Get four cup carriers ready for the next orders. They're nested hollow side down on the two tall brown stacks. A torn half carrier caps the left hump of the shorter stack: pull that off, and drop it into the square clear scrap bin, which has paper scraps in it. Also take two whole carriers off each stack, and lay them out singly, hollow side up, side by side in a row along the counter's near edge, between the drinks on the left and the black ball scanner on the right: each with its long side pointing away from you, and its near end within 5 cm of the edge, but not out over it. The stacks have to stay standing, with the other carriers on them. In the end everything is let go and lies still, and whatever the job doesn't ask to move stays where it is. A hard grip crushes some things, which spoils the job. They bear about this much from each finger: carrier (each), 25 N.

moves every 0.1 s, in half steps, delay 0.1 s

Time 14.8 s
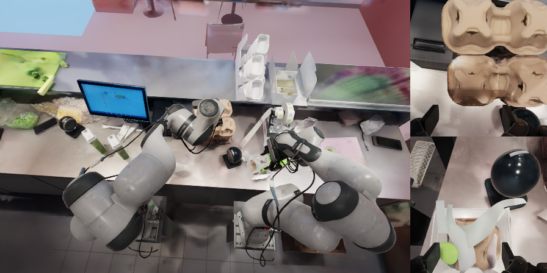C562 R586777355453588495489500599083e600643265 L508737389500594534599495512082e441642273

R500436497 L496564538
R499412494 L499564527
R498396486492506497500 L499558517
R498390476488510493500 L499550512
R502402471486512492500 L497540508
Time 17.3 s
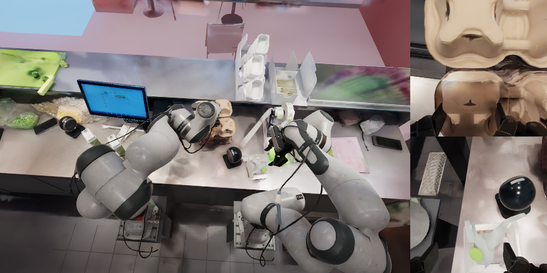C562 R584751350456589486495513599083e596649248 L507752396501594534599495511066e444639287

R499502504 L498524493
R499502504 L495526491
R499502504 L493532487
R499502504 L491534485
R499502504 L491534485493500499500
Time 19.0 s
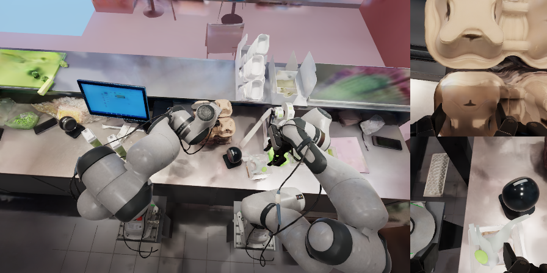C562 R581746348457588480499521598083e595649248 L507752396501593537599494511066e444640285

R437412474461516510500 L502452478
R427414476457518512500 L501438470
R420416478455518516500 L501424466
R413418488453520522500 L495404464
R407420496450522525500 L490388461
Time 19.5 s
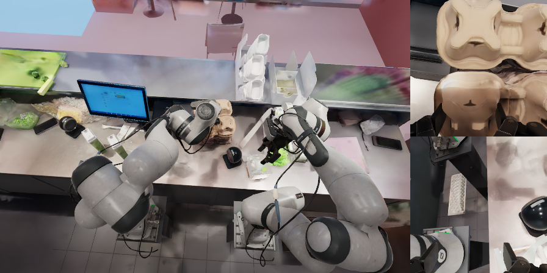C562 R567733343448579467507543590083e595647252 L506742394501592538599494513066e441641277

R400424511452524529500 L471386472502518481500
R394428522454524533500 L458392482507534462500
R387436531459526536489 L433418486509544449500
R379442535461526540489 L415444489514550443500
R372452540466532544493 L404474483516552441500
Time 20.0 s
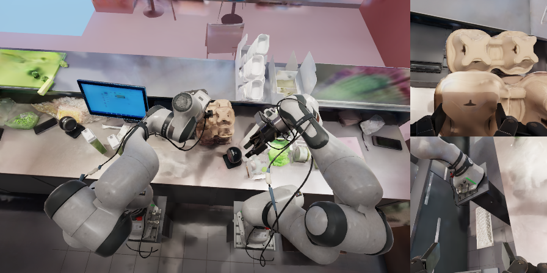C562 R546722346428557461509564576071e595643261 L498721394527587542596473495066e426643265

R365462547469536549500 L403494478516554441500
R358476552478542551500 L407508470517554440500
R353486555483546550500 L412512467517554440500
R350492553492544547500 L416512465518556438500
R349494550498542542500 L423506463518558435500
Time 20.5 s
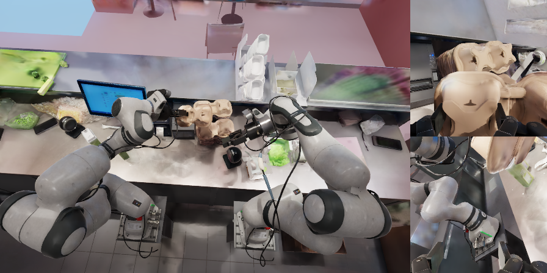C562 R518717356406526476505576565072e595640269 L474720394567565537575443465066e398647263

R346494548503536535500 L427498463519558434500
R346494545507534531500 L427492471520556432500e422514561
R346492545510528526500 L424494471520554432500e437498590
R346492548512526520500 L417498476520554435500
R348492549513522515500 L431518464521552440500
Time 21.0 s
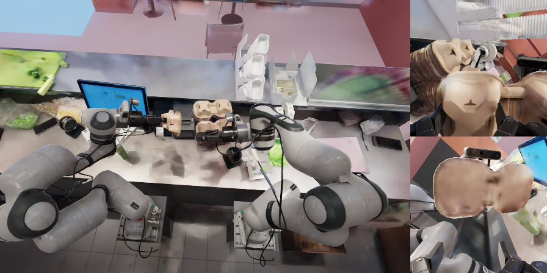C562 R488714362400505497502575567072e593639277 L458719386596524515528426438066e379653269

R347490550513520513500 L448536452521550448500
R346494548509514507500 L472538468515536468500
R346500545508508503500 L487528487509524485500
R361504539506504499500 L492512501505514496500
R376508538 L491506505504508501500
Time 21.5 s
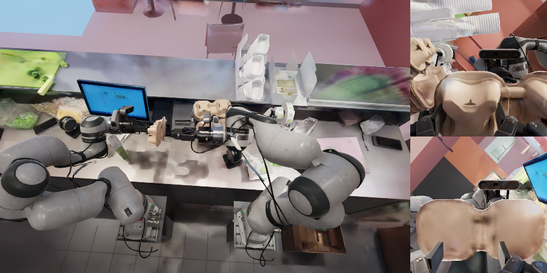C562 R461712365400499505502572570072e582636288 L453723380600499496497429430066e370654284

R416508536 L489506504503506502500
R451506533 L489508504
R477504530503506500500 L492508504
R489500527503506500500 L498508503
R493496522503506500500 L499504502
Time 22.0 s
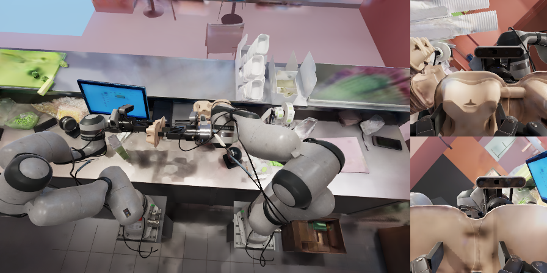C562 R452714367400500504503572570072e574636293 L451723380600500494496430429066e371653288

R492496519503506502500
R493496515
R494502508
R495504504
R497502500
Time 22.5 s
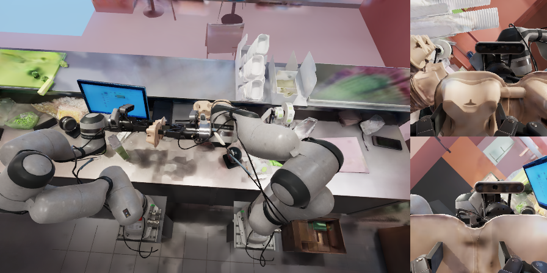C562 R451713370400499507504571571072e573636294 L451724380600501493496429429066e372652289

hold
hold
hold
hold
hold
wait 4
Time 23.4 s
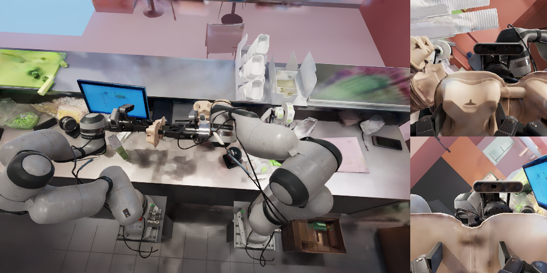C562 R451714370400500507505571571072e572636294 L451724380600500493496430429066e372652289

hold
hold
hold
hold
hold
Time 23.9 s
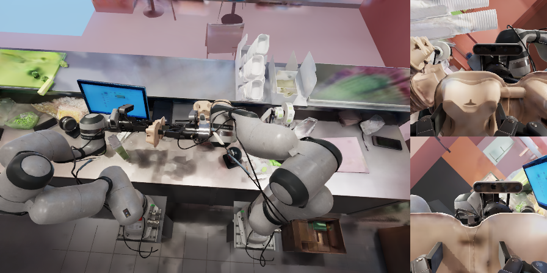C562 R451713370400499507504571571072e572636294 L451724380600500494495430429066e372652288

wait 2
R495504496500500500481
R489510494500500500481
R487510495500500500484
R487512495500500497495
R481512498
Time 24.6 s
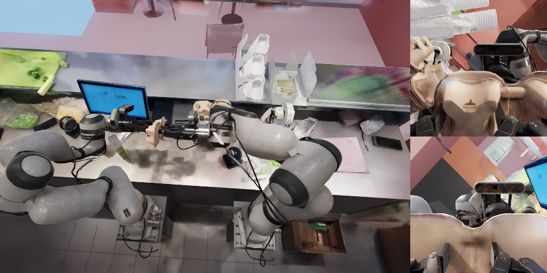C562 R450713369400499507504571571053e572636294 L451724380600500494495430429066e372652288

R473512499
R464512500 L504502501
R459512501 L507502501
R456510501 L507502501
R454508500 L509502502
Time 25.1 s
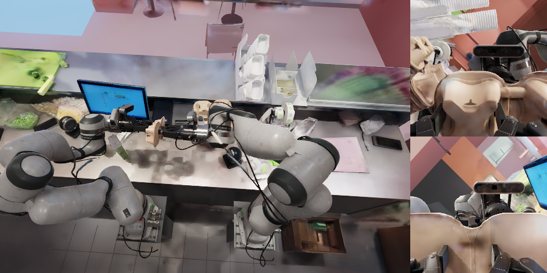C562 R448714370400498508504571570053e571636295 L451723380600500494495430429066e372652288

R456508501 L510502500
R456506498 L512504501
R456506498 L514504501
R457506497 L516504499
R460506496 L518504499
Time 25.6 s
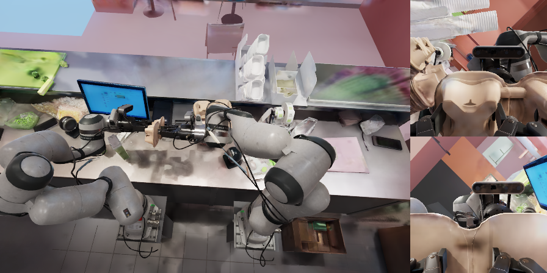C562 R446714370400498508504571570053e569636296 L450723380600500495496429429066e372652288

R461506498 L518504499
R462506496 L520504498
R462506496 L520504498
R462506496 L520504498
R462506496 L520504498
R462506496 L520504498
R481502498501498498500 L510502500500500500516
R499498502500500500500 L500500500500500500516
R517500501501500498500 L489500501500500500513
